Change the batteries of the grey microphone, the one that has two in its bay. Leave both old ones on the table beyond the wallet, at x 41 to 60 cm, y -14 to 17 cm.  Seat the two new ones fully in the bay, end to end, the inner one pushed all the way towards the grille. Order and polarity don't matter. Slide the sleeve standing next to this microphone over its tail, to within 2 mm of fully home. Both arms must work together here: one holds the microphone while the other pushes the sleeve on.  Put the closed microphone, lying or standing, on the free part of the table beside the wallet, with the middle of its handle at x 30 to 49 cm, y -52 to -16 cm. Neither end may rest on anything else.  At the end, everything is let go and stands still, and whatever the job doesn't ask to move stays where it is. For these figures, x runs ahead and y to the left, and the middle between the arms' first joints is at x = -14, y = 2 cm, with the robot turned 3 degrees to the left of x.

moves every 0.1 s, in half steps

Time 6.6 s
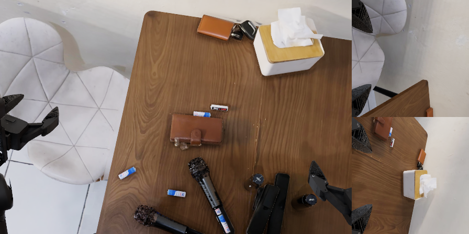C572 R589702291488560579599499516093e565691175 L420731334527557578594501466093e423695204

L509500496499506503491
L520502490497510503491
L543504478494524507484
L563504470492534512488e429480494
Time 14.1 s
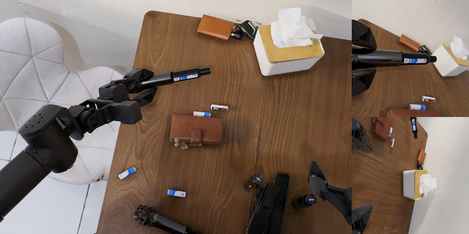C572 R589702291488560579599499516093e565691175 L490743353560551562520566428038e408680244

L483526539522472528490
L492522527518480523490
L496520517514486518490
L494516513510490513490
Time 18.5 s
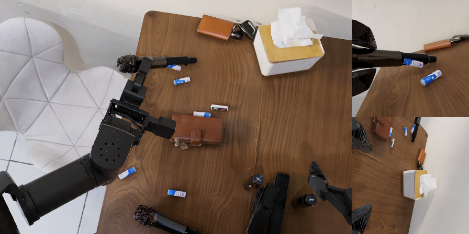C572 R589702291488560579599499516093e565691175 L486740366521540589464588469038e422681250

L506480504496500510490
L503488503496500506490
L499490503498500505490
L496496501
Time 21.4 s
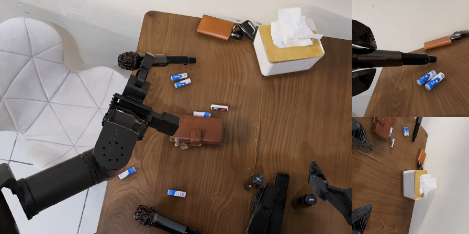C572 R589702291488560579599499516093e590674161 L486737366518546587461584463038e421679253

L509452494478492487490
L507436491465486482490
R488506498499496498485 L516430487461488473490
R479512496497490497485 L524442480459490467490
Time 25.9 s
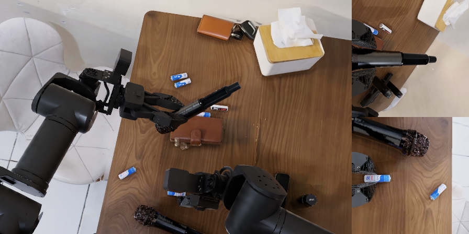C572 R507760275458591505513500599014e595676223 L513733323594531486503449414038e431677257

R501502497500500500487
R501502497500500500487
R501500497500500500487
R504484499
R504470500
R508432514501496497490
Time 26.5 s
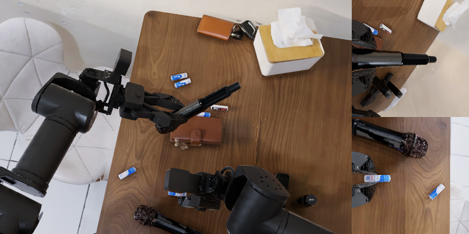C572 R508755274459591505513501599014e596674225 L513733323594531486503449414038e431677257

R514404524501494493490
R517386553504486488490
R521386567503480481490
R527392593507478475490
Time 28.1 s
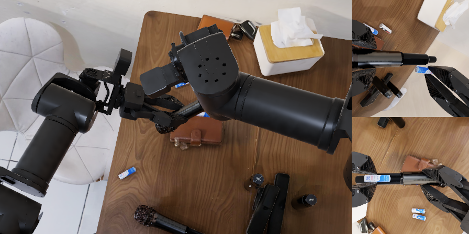C572 R530712330522597508465500594014e574628269 L513733323594531486503449414038e431677257

R507512501
R503506501
R503504501
hold
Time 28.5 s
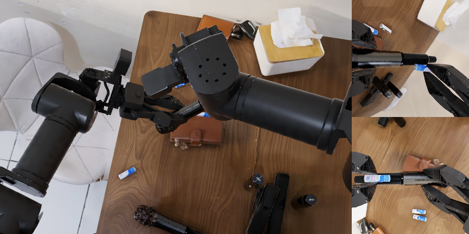C572 R531713330523597508465501594014e574628269 L513733323594531486503449414038e431677257

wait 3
R497508499
R496516500
R495520498502498499490
R497520499
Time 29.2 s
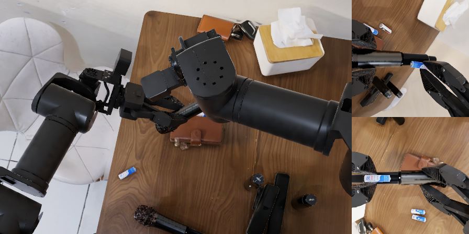C572 R530716330523597509464500593014e573630269 L513733323594531486503449414038e431677257

R497514497
R497510499
R498504501
hold
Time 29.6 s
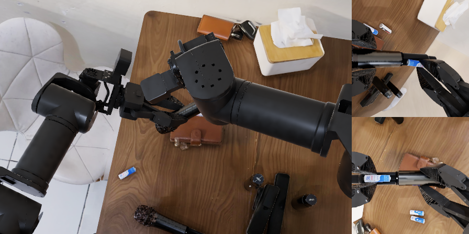C572 R530717330523597509464500593014e573631269 L513733323594531486503449414038e431677257

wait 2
R500500500501500502514
R500500500501500502511
R500500500500500500509
hold
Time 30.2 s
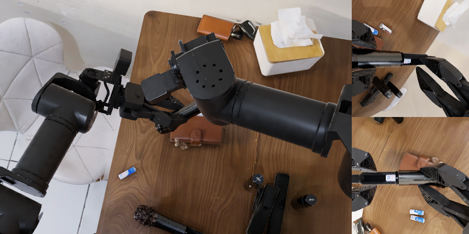C572 R530717330523597509464499593024e573631269 L513733323594531486503449414038e431677257

hold
hold
hold
R496486495
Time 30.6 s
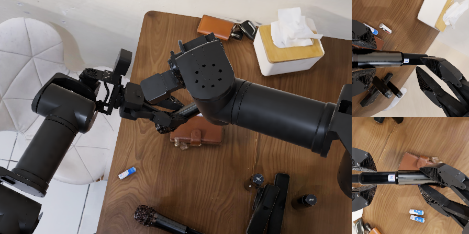C572 R530717330523597509464500593024e573631269 L513733323594531486503449414038e431677257

R488472492
R464454476498498505505
R445444460497494510505
R423462436494490517507
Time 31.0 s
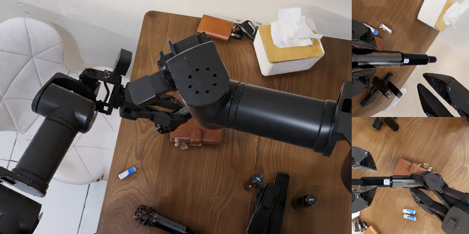C572 R521709323518598508462500592028e573628270 L513733323594531486503449414038e431677257

R411486419491490521500
R407518413486490523505
R405538413484488526500
R408560421486490523500
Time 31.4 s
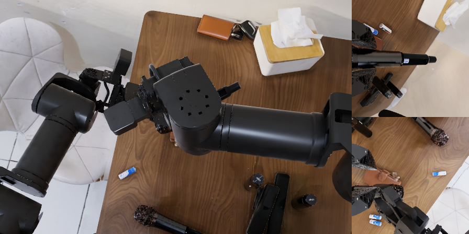C572 R503713307501600500455501589033e572635269 L513733323594531486503449414038e431677257

R410572426486490523500e479562491
R417586434485492521500
R426592446486494519500
R435592455488496518500
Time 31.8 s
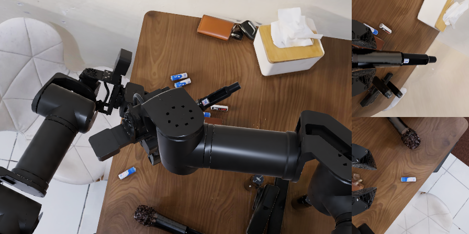C572 R486730295487599491449501586033e567648266 L513733323594531486503449414038e431677257

R445586464491498515500
R461570477494500511500
R470556484495498509500
R482540492
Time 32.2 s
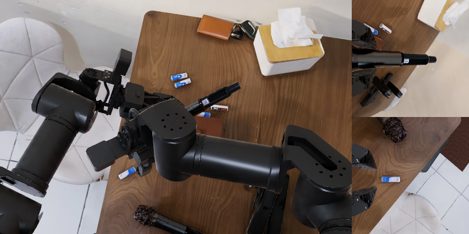C572 R478744291480597487448501585033e563657263 L513733323594531486503449414038e431677257

R487528494
R490518496499500503500
R492516497
R497510499
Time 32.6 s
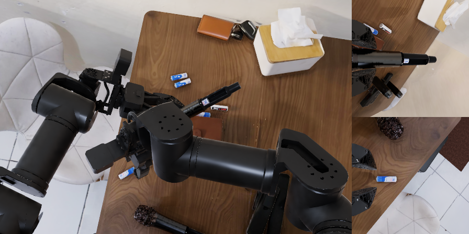C572 R476747291479597486448501585033e561659262 L513733323594531486503449414038e431677257

hold
hold
hold
R497514499
R495530498
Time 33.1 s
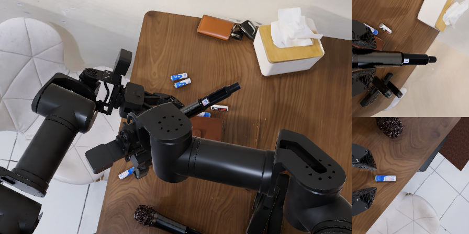C572 R476749291478597486448500585033e560660261 L513733323594531486503449414038e431677257

R496542495500502500500
R494546496
R495540493
R496532495
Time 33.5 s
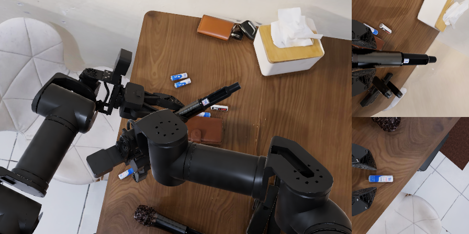C572 R474757290478597486448500586033e557663260 L513733323594531486503449414038e431677257

R497522497
R497514499
R497506499
hold
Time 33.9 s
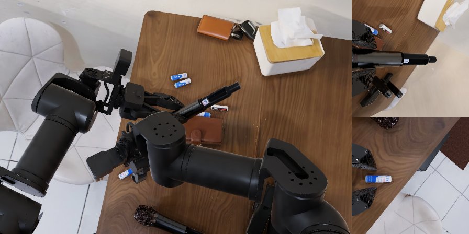C572 R474760289478597486448500586033e556664259 L513733323594531486503449414038e431677257

R500500500500500500467
R500500500500500500467
R500500500500500500476
R500500500500500500487
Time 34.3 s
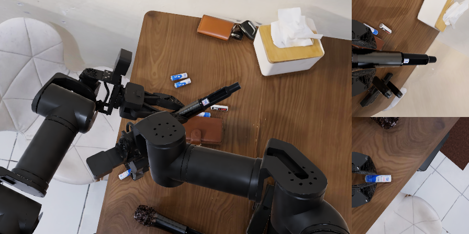C572 R474760289478597486448500586014e556664259 L513733323594531486503449414038e431677257

R500500500500500500487
R500500500500500500487
R503486501
R503470503
R515432509504502500490
R522404513508502499490e546472512
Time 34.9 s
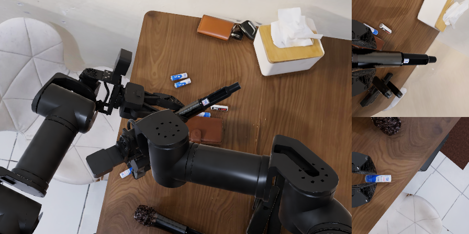C572 R476751290479597488449500586014e560661261 L513733323594531486503449414038e431677257

R535388523512500497490e552460516
R546384529513500495490
R565388543517502489490
R570394550520504485490
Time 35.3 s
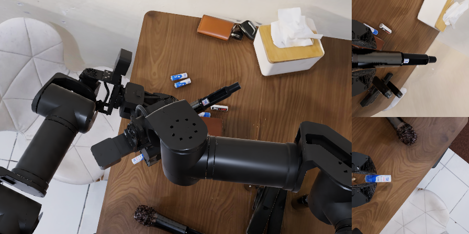C572 R487729296485599498451495587014e570650264 L513733323594531486503449414038e431677257

R578408555519506482490
R585416561519506477490
R591428571517508474490
R593436575516510470490
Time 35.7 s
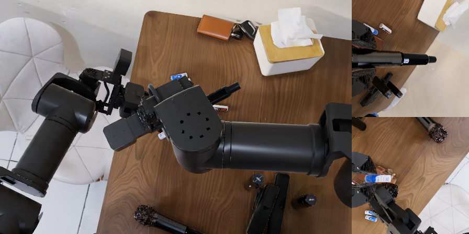C572 R505714308503599510454493588014e574636268 L513733323594531486503449414038e431677257

R597452580514512466490
R593464581511512463490
R580482571508512467490
R568492563506512472490
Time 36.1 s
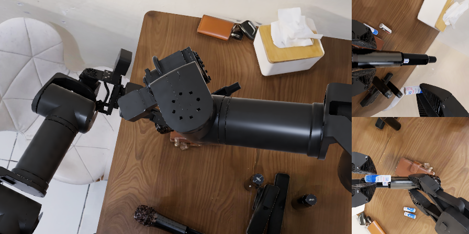C572 R522708323527595515460497592014e570626271 L513733323594531486503449414038e431677257

R555504545503508480490
R542510535502506484490
R529516523500504489490
R521516515500504494490
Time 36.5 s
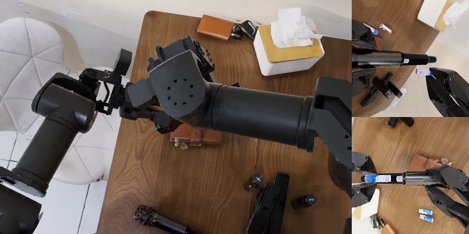C572 R530710330537592515464500593014e566626272 L513733323594531486503449414038e431677257

R514514507
R508510503e496494501
R503506501e496492501
R501498504
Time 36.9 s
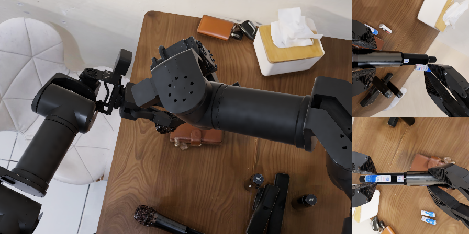C572 R532712331538591514464500593014e566626272 L513733323594531486503449414038e431677257

hold
hold
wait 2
R503508501
R505516502
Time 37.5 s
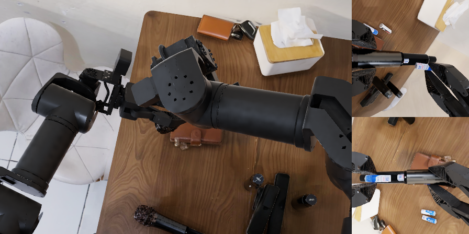C572 R532713331538591515464500593014e565626272 L513733323594531486503449414038e431677257

R501522497497502499490
R496520495
R493516494
R496512495
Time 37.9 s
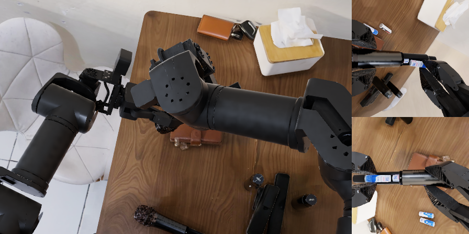C572 R531716331538591513465501594014e564628272 L513733323594531486503449414038e431677257

R497506497
hold
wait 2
R499502498500500500514
R499502498500500500511
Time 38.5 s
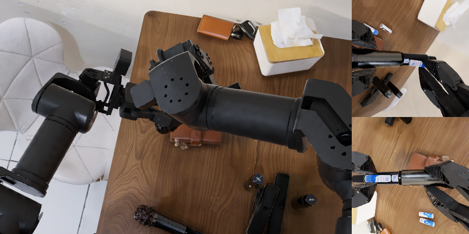C572 R531717331538591513465501594018e564628272 L513733323594531486503449414038e431677257

R499502498500498500509
hold
hold
R503498503
hold
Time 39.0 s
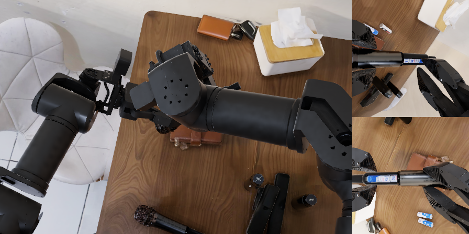C572 R530717330538591514464501593024e564628272 L513733323594531486503449414038e431677257

R497484499500500500509
R493470494500500500509
R493454477500496500515
R496448458502490499511
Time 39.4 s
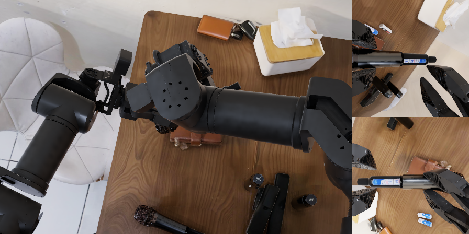C572 R529711327538591514463501593036e567625271 L513733323594531486503449414038e430677257

R514468432503480501516
R533494409503472501511
R551524396502468499516 L496500489502500499490e478504494
R556540391499466498511e581488465 L491502478503502497490e468510485
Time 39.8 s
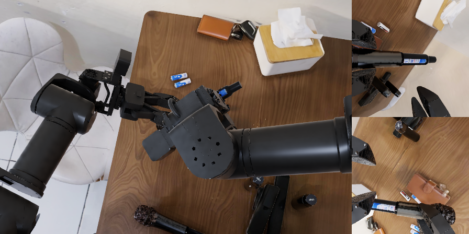C572 R536711309534591524444498583053e582620267 L514732322595529486503450414038e428678256

R561554389497466497507e574494464 L480512461503504497490
R564556397499468498500 L479510452501504493490
R560556407499474498500 L477508453501504493490
R555552417497478497500 L477506458501504493490
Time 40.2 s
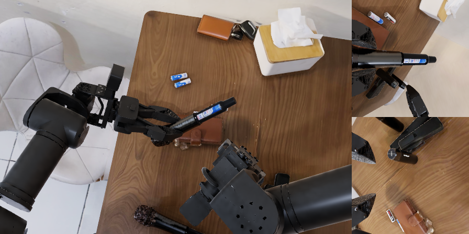C572 R547722290528591532427498569057e594620260 L510733313595525483497451413038e422682250

R543542440497482497500 L480504467501502493490
R537534453497488497500 L485504474502502495490
R525522471499492498500 L489502483
R519516477499494498500 L492500490
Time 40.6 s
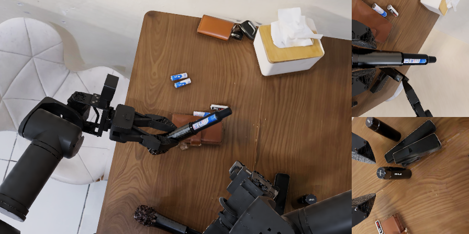C572 R553728282526591533422500562057e599621256 L508734308596522482494453412038e419683246

R512510487 L495500498
R511508489500498500500 L496502501
R505504496 L496502501
R503500497 L496502501
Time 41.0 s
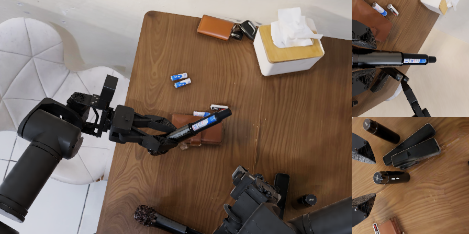C572 R555730280526591533421500561057e599621256 L508734307596522482494453412038e419684245

L496502501
L497502503
L497500503
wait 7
R505514502
R509528505
R510540504
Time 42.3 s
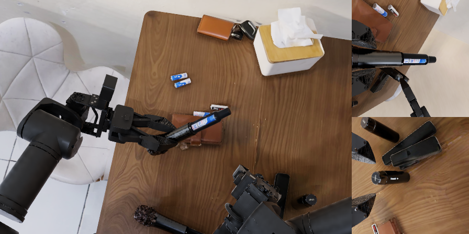C572 R556733281526591534421500561057e600623256 L507734308596522482495453412038e419684245

R508544503
R505542502
R504538500
R503532501
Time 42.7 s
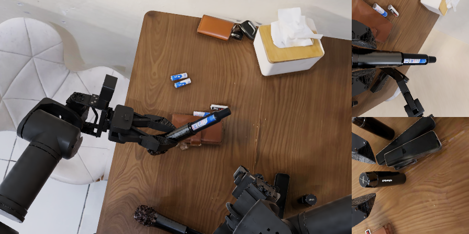C572 R557741282526590534421500561057e599628256 L507734308596522482495453412038e419684245

R500528500
R498520501
R498516501
R498508501
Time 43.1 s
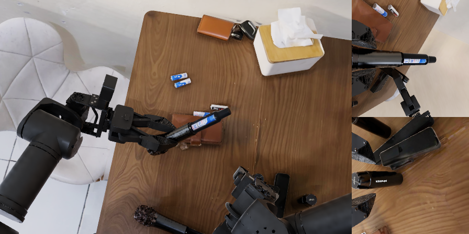C572 R557744282526591534421500561057e598630256 L507734308596522482495453412038e419684245

R499504498
R497502499500498500460
R497502499500498500460
R498502501500500500460
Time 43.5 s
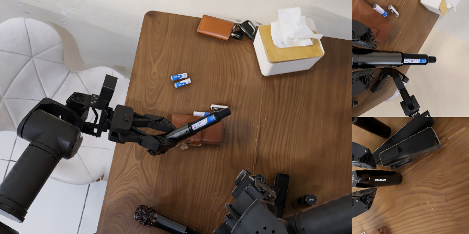C572 R557744282526590534420500561037e598630256 L507734308596522482495453412038e419684245

R498502501500500500464
R497502499500500500464
R497502499498500501464
R497486499
